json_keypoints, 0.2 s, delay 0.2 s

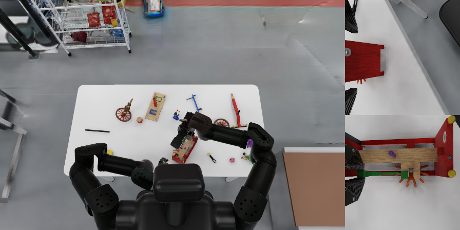R 407 -55 68, 1 0 -100, 51 86 0, 12. L 248 -1 89, 43 -25 -87, 51 86 1, 87. Camera 29 1 1346, 37 1 -93, 1 -100 -1
{"right": {"points": [406.0, -55.4, 188.4, 398.6, -69.0, 68.4, 414.6, -41.7, 68.5]}, "left": {"points": [195.6, 28.4, 193.2, 274.7, 45.0, 89.5, 220.4, -47.6, 88.8]}}

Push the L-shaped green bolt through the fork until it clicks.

{"right": {"points": [406.1, -55.2, 188.4, 401.7, -63.7, 68.3, 411.8, -46.4, 68.4]}, "left": {"points": [210.3, 21.2, 165.0, 289.2, 37.7, 61.3, 235.1, -54.4, 60.5]}}
